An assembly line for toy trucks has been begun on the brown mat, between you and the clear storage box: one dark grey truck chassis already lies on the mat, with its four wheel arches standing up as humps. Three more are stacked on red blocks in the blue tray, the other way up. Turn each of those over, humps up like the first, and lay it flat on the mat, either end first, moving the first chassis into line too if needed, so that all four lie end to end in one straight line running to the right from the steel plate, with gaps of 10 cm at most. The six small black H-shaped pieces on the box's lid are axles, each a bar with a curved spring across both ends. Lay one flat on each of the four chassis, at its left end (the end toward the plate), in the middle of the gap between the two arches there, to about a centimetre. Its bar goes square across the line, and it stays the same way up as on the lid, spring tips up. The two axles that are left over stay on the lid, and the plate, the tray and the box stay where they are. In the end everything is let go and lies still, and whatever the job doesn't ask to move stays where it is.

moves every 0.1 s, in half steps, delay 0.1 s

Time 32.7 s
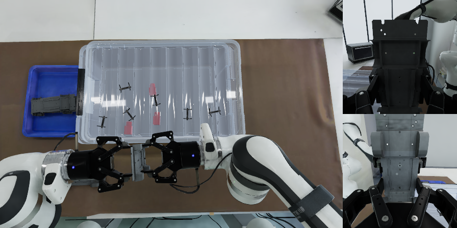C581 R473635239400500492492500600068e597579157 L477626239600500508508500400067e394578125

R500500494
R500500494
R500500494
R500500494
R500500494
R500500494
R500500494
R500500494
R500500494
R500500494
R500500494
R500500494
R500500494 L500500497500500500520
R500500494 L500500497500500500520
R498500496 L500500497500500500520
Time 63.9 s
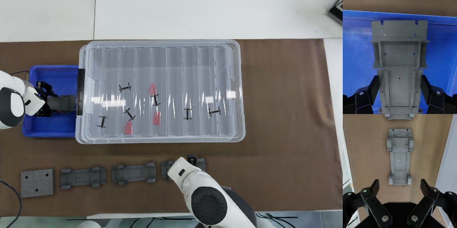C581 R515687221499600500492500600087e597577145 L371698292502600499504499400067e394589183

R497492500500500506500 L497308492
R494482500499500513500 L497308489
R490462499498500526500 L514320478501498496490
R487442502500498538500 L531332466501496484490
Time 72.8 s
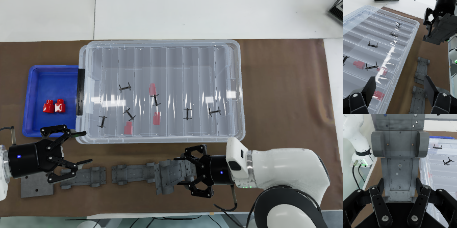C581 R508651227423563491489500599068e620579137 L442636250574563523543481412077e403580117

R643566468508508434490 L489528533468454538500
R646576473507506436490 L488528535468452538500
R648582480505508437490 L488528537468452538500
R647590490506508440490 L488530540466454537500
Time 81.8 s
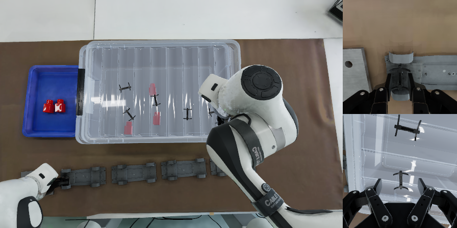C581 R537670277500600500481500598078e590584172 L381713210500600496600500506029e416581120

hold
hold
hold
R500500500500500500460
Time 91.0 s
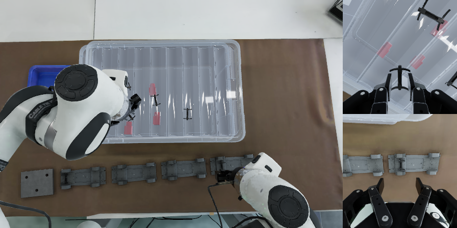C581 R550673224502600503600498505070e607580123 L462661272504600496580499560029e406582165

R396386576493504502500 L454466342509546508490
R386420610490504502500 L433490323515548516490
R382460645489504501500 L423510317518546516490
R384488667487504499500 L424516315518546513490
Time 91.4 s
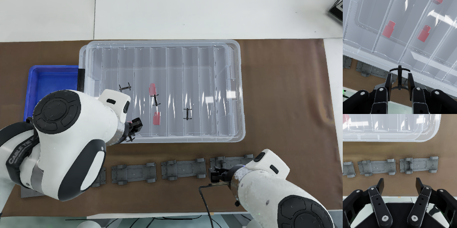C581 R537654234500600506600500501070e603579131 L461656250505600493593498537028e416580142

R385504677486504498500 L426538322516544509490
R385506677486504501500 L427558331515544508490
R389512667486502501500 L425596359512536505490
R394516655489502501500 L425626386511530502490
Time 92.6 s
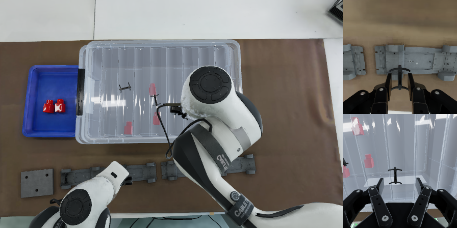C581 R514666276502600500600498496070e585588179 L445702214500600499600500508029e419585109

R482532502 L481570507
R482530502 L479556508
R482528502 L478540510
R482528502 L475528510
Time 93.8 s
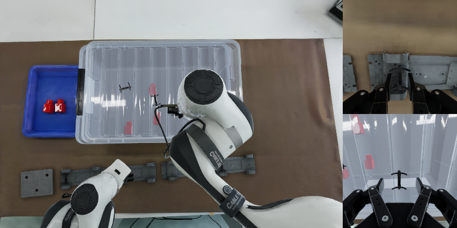C581 R512671276501600500600499497070e583589181 L443713215501600499600499507029e420582119

R500494500 L496496502
L499494501
L499494501
L499494501
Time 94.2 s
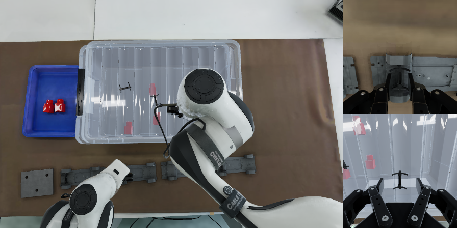C581 R512670276501600500600499497070e583589181 L443713215501600500600499507029e420582118

L497494500
L499494499
L499496499
L498498496
L500500494
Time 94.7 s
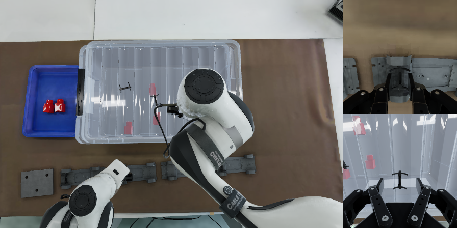C581 R512670276501600500600499497070e583589181 L443712216500600501600500507029e420583117

L500502494
L501502496
L501500496
L503500497
hold
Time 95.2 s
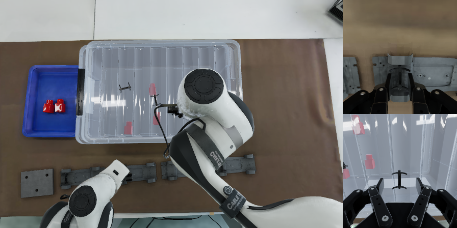C581 R512670276501600500600499497070e583589181 L442713215500600501600500507029e420583117

hold
hold
R500500500500500503460
R500500500500500503460
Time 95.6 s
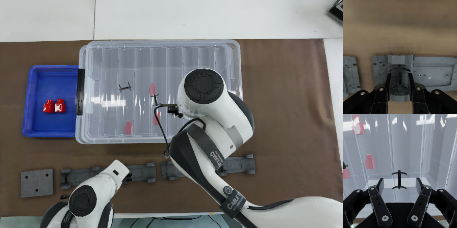C581 R512670276501600500600499497068e584589181 L442713215500600501600500507029e420583117

R500500500500500503460
R499500499500500503460
R497500497499500501464
R499500499500500500471
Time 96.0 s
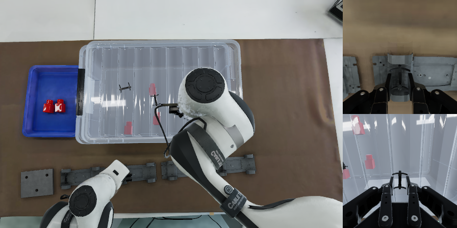C581 R512670276501600499600499497029e584589181 L442713215500600501600500507029e420583117

R499500499500500500471
R500500500500500500471
hold
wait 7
R500482500 L500500500499500499540
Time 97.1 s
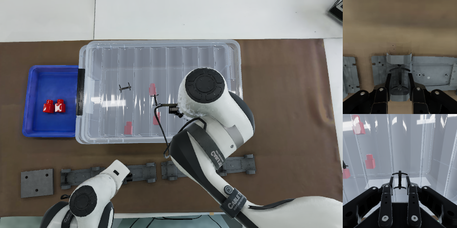C581 R512670276501600499600499497029e584589181 L443712215500600501600500507029e420583117

R500464500 L500500500499500499540
R499430480500498500490 L500484500499500499540
R497404459 L500466500500500500532
R491420406500494500490 L494428500500500500520
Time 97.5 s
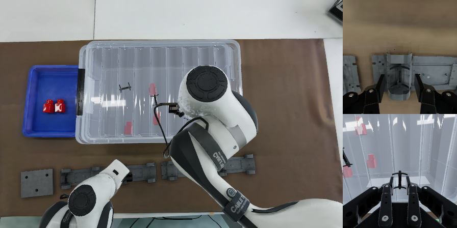C581 R512663275500600500600500497029e584588178 L443711215501600499600499507062e420583115

R485446359501492499490 L487392502503502503507
R486480325500490497490 L456360504504502504500
R490506305501490496490 L428342505506504508500
R495528306503492494490 L391350507506502508500
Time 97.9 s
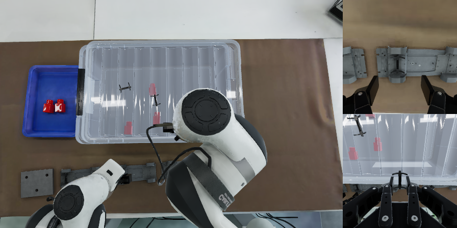C581 R506655254499600498600501504029e587583166 L441694215504600497600497508070e418587106

R495542312506496497490 L367364507506502508500
R492576336507498498490 L357388508505500507500
R487606359506498500490 L353406510503500508500
R484642405 L369424511500500508500
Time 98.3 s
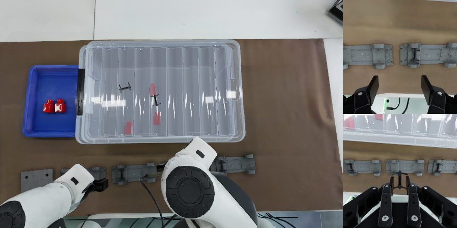C581 R503663227500600498600500509029e591579152 L424673216504600500600496506070e417591097

R480666444 L386438510500500508500
R479670476 L411456509499500510500
R478668494 L428468508499498510500
R478652504 L449482505499498510500
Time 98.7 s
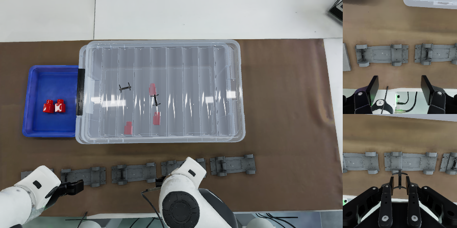C581 R500690219499600498600501509029e589579153 L412664217505600501600495506070e418592096

R478636507 L462492506499500510500
R479612505 L469500504499500510500
R483594504 L469502504499500510500
R486568504 L469502504499500510500
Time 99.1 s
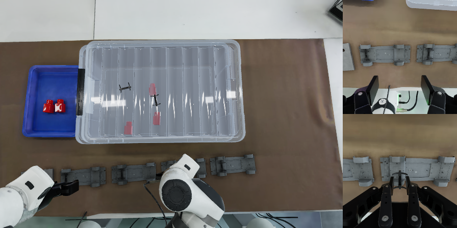C581 R499707219500600497600501508029e585582161 L411663217504600501600496506070e418592096

R489552503507500498490 L469502504499500510500
R492534503507500498490 L475502504498498509500
R492524503507500498490 L485502505
R493514502 L493502505
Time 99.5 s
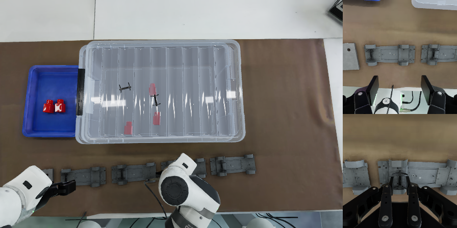C581 R498712219500600498600500508029e583583164 L407663217501600501600499507070e419592096

R494510503 L499502504
R494510503 L502502504
R494510503 L503502503
R494510503 L503502503
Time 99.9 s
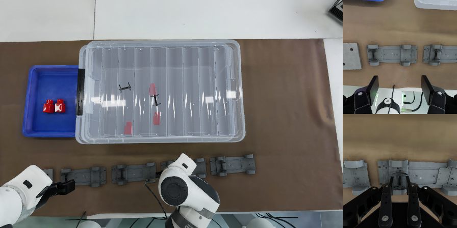C581 R498712219500600498600500508029e582583165 L407663217500600501600500507070e420592097

R494508503
R497506503
R499504504
R499502504
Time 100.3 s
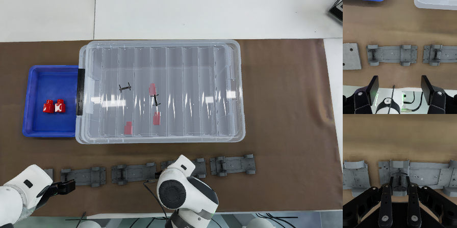C581 R498713219500600500600500508029e582583165 L407664217500600500600500507069e420592097

hold
hold
hold
hold
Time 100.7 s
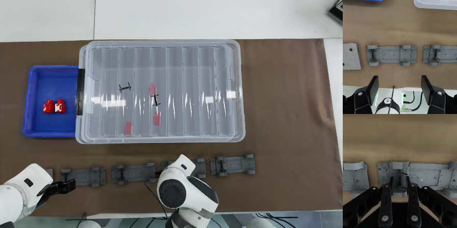C581 R498713219500600500600499508029e582583165 L407664217500600500600500507069e420591098

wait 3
R499498501500500500540
R500498500500500500540
R500500500499500499540
R501500499499500499532
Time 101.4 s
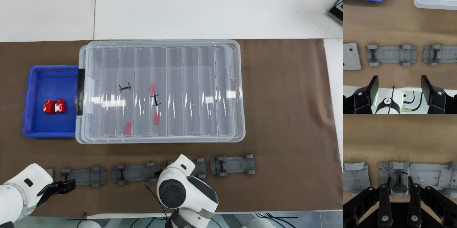C581 R497713220500600501600500508051e582583165 L407664217500600500600500507069e420591098

R501500499499500499519
R501500499499500499506
hold
hold
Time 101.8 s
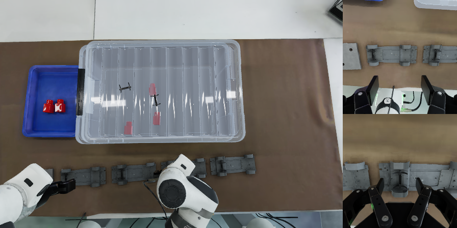C581 R497713220500600500600500508070e582583165 L407664217500600500600500507069e420591098

hold
hold
hold
hold
hold
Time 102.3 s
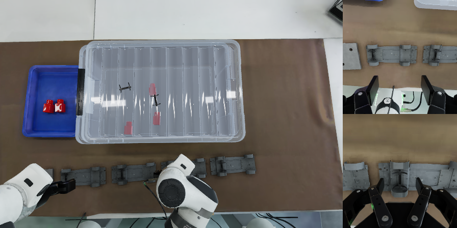C581 R498713220501600500600499508070e582584165 L407664217500600500600500507069e420591098

R501482499
R501464499
R503422500
R506382497
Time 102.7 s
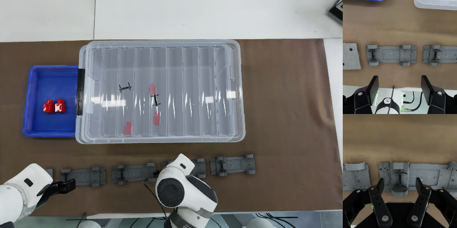C581 R497711220502600500600498508070e583583164 L407664217500600500600500507069e420591098

R529342494
R551318492
R589322494
R620338498
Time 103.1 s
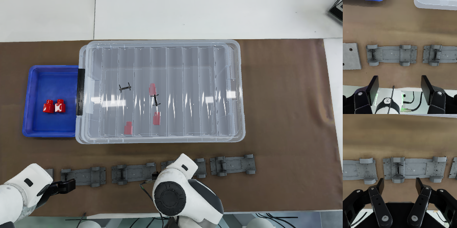C581 R501688221503600500600497507070e589580154 L407664217500600500600500507069e420591098

R650370501500498506500
R667398500500498506500
R678420497500498506500
R681432494499498507500
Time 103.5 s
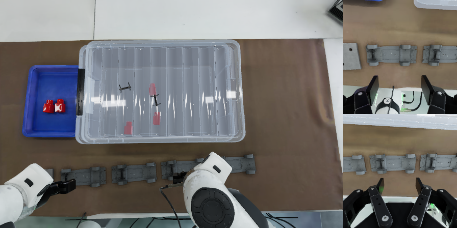C581 R523668225504600500600496507070e600578138 L408664217500600500600500507069e419591098

R671438490500498508500
R659440488500498508500
R634450486500496508500
R613458486502496507500
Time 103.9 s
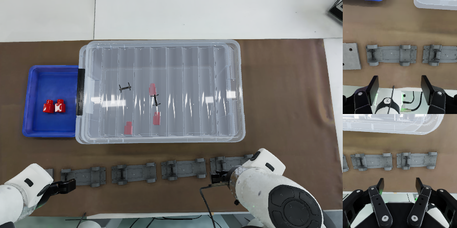C581 R548658226503600499600498506070e608579126 L408664217500600500600500507069e419591098

R584472487503494506500
R563484490503494503500
R540496488504494501500
R526502489503494500500
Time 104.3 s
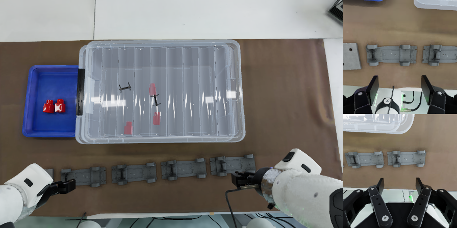C581 R558653226501600499600499506070e611581120 L407664217500600500600500507069e419591098

R516506488503494500500
R515506489503494500500
R515504489503494500500
R515504489504494501500
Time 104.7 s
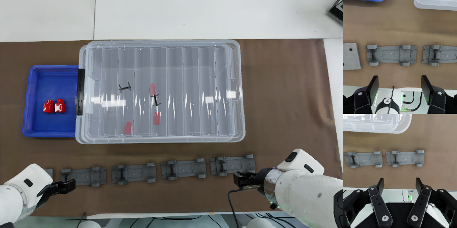C581 R558653226501600499600499506070e611581119 L407664217500600500600500507069e419592097

R514502491
R510500492
R506500497
hold
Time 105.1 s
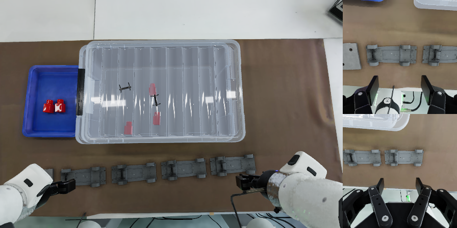C581 R560653224501600500600499508070e612582117 L407664217500600500600500507069e419592097

R495502506
R493502507
R495502506
R493502505
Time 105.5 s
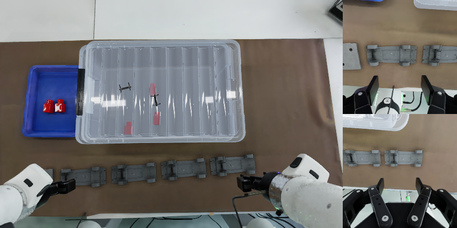C581 R560653224500600501600500508070e612582116 L407664217500600500600500507069e419592097

R494502503
R494502503
R496502504
R497502503
R497502503
R497500503
R496498502
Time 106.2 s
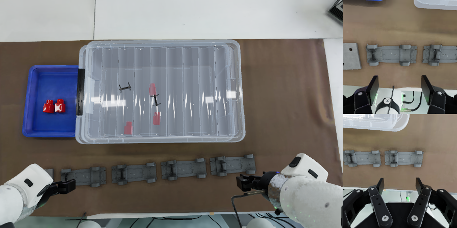C581 R560654225501600501600499508070e612582116 L407664217500600500600500507069e419592097

R496496502
R496496502
R497496500
R497496500
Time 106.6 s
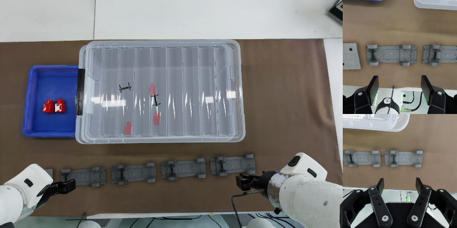C581 R560654225501600501600499509070e612582116 L407664217500600500600500507069e419592097

hold
hold
hold
hold
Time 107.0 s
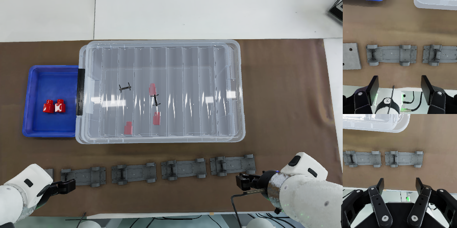C581 R560654225501600501600499509070e612582116 L407664217500600500600500507069e419592097

hold
hold
hold
hold
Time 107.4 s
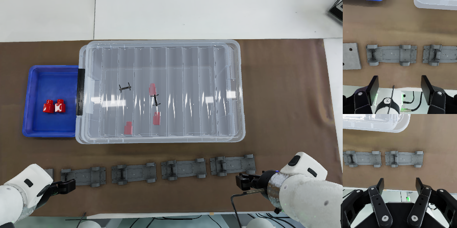C581 R560654225500600501600500508070e612582116 L407664217500600500600500507069e419592097

hold
hold
hold
hold
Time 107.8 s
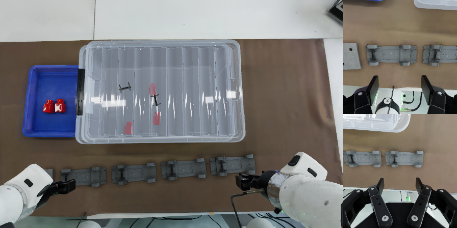C581 R560654225500600501600500508070e612582116 L407664217500600500600500507069e419592097

hold
hold
hold
